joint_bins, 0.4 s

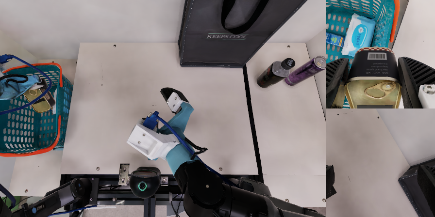R joints 73 74 -61 -53 52 29, 241 1 408, 75 36 -55, 65 -51 56, 94. L joints 26 86 -73 -7 59 8, 339 424 308, 38 6 -92, 33 -94 8, 53. Camera 122 -20 838, 27 0 -96, 0 -100 0

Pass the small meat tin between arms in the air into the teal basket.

128 128 128 128 128 128 255 163 146 114 113 134 189 31
